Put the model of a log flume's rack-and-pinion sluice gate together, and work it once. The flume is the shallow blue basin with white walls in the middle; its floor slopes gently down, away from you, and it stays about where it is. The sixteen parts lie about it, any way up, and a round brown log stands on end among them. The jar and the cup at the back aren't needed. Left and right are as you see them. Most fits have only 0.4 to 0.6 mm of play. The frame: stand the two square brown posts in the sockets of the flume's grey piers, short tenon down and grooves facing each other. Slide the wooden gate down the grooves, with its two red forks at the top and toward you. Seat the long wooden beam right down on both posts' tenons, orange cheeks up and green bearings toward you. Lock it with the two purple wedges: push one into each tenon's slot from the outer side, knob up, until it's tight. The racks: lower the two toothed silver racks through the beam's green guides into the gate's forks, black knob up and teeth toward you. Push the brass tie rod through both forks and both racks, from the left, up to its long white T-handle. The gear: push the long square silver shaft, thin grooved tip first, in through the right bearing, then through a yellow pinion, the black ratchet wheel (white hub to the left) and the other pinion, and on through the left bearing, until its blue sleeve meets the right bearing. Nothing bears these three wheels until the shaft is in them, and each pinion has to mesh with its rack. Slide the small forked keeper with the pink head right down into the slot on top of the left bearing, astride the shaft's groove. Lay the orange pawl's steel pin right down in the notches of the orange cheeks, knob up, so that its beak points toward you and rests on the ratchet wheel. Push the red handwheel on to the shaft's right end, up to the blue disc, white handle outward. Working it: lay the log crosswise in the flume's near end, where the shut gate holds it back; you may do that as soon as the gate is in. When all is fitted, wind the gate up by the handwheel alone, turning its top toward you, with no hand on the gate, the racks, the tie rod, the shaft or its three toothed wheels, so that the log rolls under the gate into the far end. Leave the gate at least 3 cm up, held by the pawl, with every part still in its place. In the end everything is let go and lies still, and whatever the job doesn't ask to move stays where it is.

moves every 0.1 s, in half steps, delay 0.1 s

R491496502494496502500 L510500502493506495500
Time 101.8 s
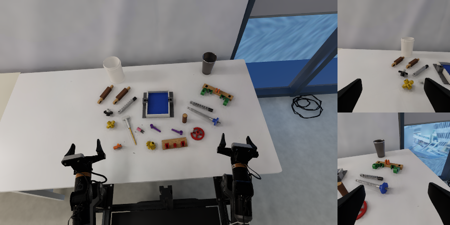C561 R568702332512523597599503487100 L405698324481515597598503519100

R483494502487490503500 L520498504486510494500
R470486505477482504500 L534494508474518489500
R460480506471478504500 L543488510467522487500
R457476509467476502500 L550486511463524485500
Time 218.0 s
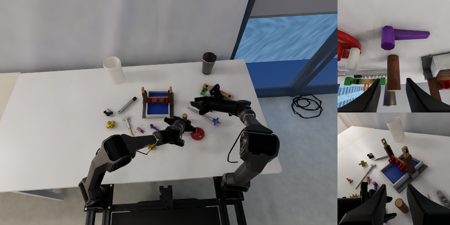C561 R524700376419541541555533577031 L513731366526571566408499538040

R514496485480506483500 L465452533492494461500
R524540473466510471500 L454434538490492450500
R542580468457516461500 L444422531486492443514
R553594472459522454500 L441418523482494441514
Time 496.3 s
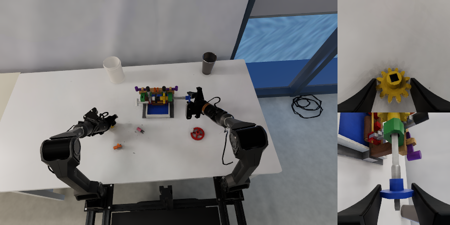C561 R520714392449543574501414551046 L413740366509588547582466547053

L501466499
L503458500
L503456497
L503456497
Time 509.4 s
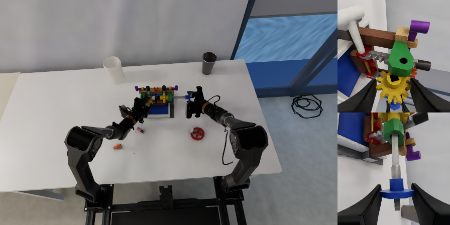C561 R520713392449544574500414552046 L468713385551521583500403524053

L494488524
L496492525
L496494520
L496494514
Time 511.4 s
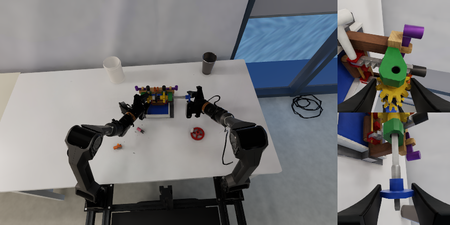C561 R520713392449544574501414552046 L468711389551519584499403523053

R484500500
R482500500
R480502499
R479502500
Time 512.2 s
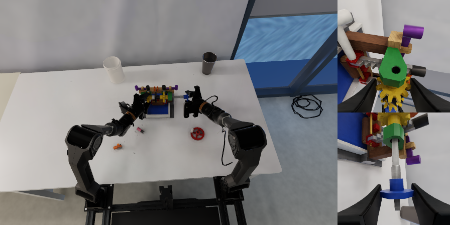C561 R517713393450544575500414551046 L468711390551519584498403523053

R485502498
R486502499
R487502498
R487502498
R489502497
R490502498
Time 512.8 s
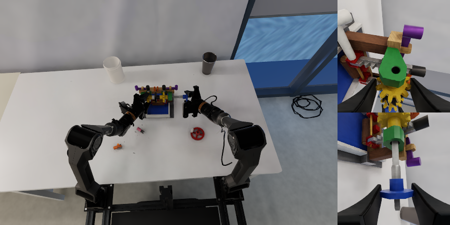C561 R516713393450544574500414551046 L468711390551519584498403523053

R490502498
R493502498
R493502498
R493502498
R493502498
R493502498
R493500498
R493502498
R493502498
R495502497
R495502497
R499500499
R506500500
R511498501500502500490
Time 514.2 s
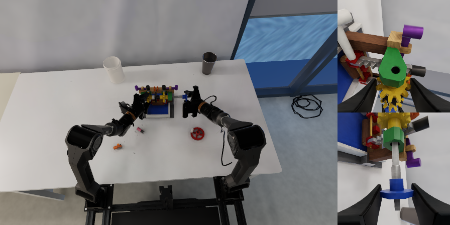C561 R516713393450544574501414552046 L468711390551519584498403523053

R513498499499500501490 L500500500
R516500500 L500498500
R516500500 L500498500497498500490
R517500498499498501490 L497498500
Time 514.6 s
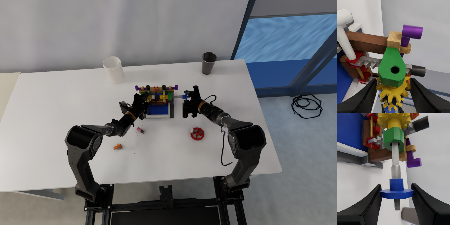C561 R516713393449545574501415553046 L468711390551519584498403523053

R514500498
R516498500
R516498500
R516498500
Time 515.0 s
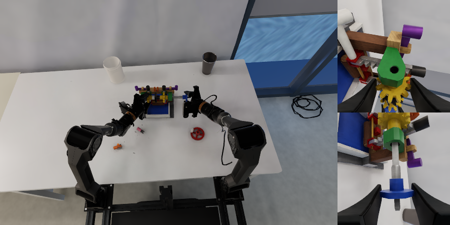C561 R516713393448545573501416553046 L468711389551520584499403524053

R516498500
R516498500
R514498501
R513498499
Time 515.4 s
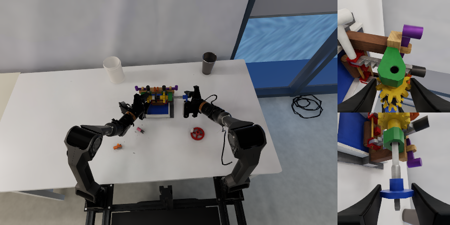C561 R516713393448545573501415553046 L468711389551520584499403524053

R510498499
R507500499
R506498500
hold
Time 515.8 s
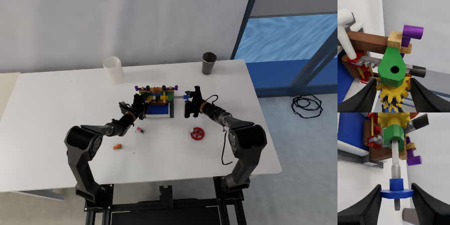C561 R517713392448545573501415553046 L468711389550520584499403524053

hold
hold
hold
hold
hold
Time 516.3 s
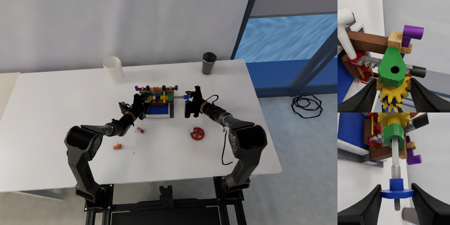C561 R517713392448545573501415553046 L468711389550520584499403524053

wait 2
L499498499
R493502501
R487502501 L499496499503500500490
R486502499
R487502501
R490502501
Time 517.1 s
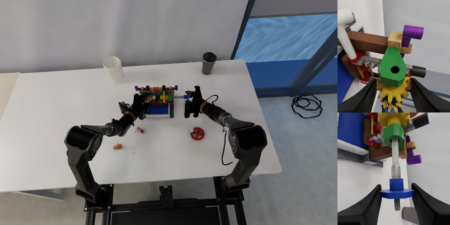C561 R517713393449545573501415553046 L468711389550520584498403524053

R490502501
R490502501 L499500499
R490502501 L500502500
R490502501 L500504497
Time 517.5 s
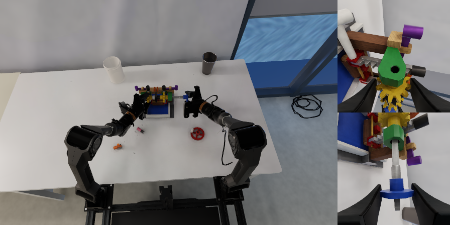C561 R517713392449545573501415553046 L468711389550520584498403524053

R493502501 L499502496
R493502501 L499500496
R496502501 L500500497
R496502501 L500498497
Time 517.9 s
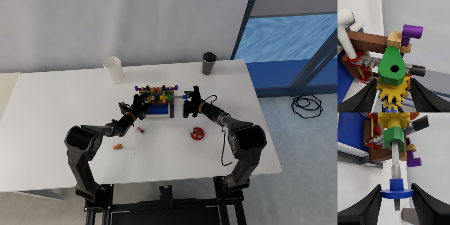C561 R516713392449545573500415552046 L468711389550519584498403523053

R496502501 L500498500
R496502501 L500498503
R496502501 L498498504
L500500506
L500502506
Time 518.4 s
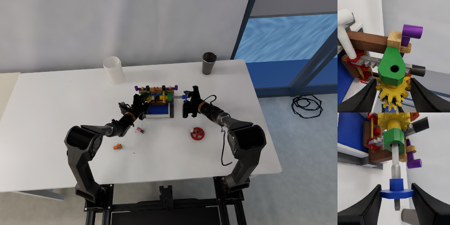C561 R515713393449545573500415552046 L468711389550519584498403523053

R496502501 L498504504
R493502501 L500504503
R494502500 L500502503
R496502498 L500500500
hold
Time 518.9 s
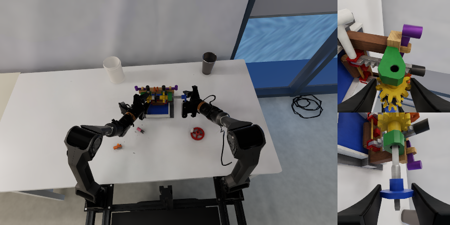C561 R514713393449545573500415552046 L468711389550519584498403523053

hold
hold
hold
R490500501 L500502503
R482500500503500500490 L501502504
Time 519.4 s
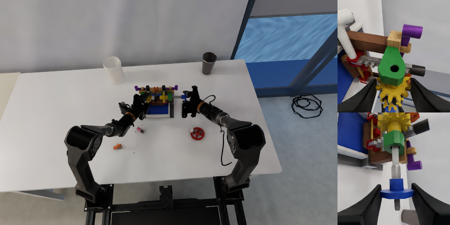C561 R514713393449545573500415552046 L468711389550519584498403523053

R483498502 L501502504
R487498501 L501502504
R490498501 L501502504
R490498501 L500502503
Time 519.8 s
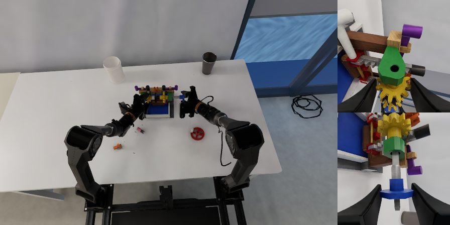C561 R512713393449544574501414552046 L468711389550519584498403523053

R490498501
R490498501
R490500501
R484500500
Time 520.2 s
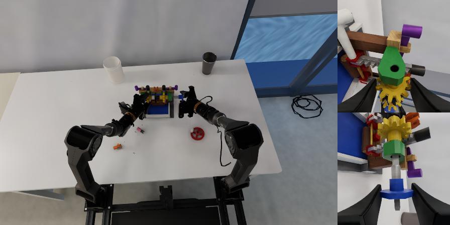C561 R510713393449544574501414552046 L468710389550519584498403523053

R480500499
R483500499
R489500499
R492502500
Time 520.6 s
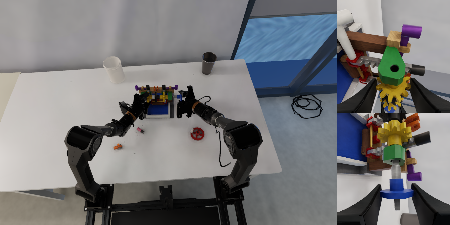C561 R509713393450544574500414551046 L468710389550519584498403523053

R493500498
R493500498
R494500500
R494500500
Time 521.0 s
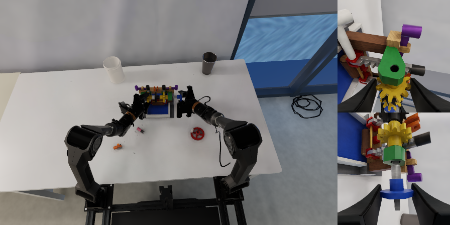C561 R509713393450544574500414551046 L468710389550519584498403523053

R496500498
R496500498
R496500498
R496500498
R496500498
R496500498
R496500498
R496500498
R496500498 L500502500500500500514
R496500498 L500502500500500500510
R496500498 L500502500500500500508
L513498494
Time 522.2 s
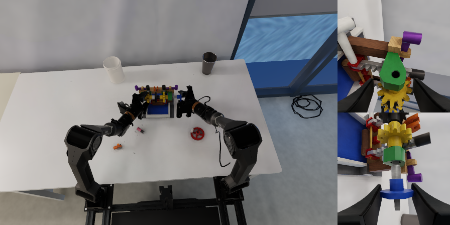C561 R508713393449544574501414551046 L465711391548519585498403523062

L519496491
L517496493
L505492482
L492488473
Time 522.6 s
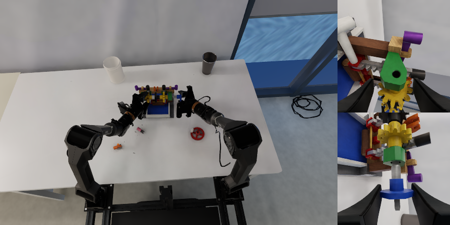C561 R508713393449544574501414551046 L466711390549519585498403523062

R500500500 L484486466
R504498502 L485484465
R504498502 L489486478
R504498502 L495486488
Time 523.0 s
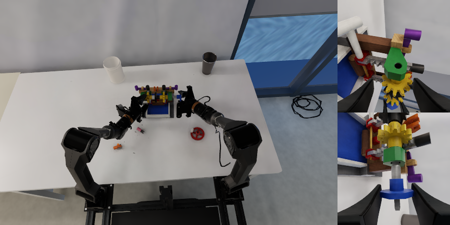C561 R508713393449544574501414552046 L464711386549521585499403525062

L498486494
L499486496
R504498502 L499488496
R503498500499500499490 L499488496
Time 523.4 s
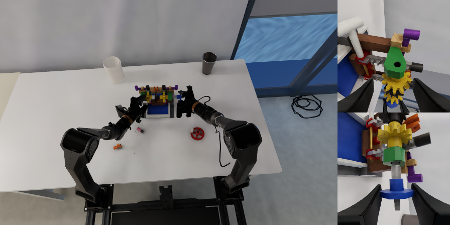C561 R508713393449544574501415552046 L464710385549520585498403524062

L497490497
R503498503 L499494499
R501498501
hold
